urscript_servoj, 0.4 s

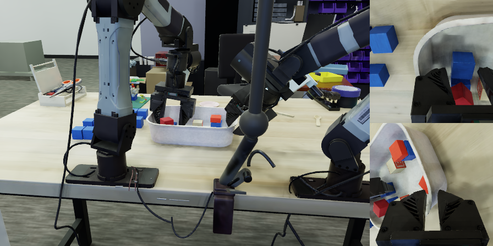R joints 64 59 27 -20 24 94, 193 -28 58, 62 32 -72, -40 -66 -64, 16. L joints -23 97 66 -61 -6 -17, 267 156 38, 0 11 -99, -10 -99 -11, 48. Camera -547 22 349, 93 10 -36, 11 -99 0
servoj([1.1195, 1.0262, 0.4732, -0.3533, 0.4265, 1.6443]) # right
rq_move(210) # right
servoj([-0.3995, 1.6933, 1.1503, -1.0700, -0.1045, -0.2909]) # left
rq_move(124) # left

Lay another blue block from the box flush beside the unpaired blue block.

rq_move(212) # right
servoj([-0.3988, 1.7003, 1.1419, -1.0483, -0.1040, -0.2890]) # left
rq_move(126) # left
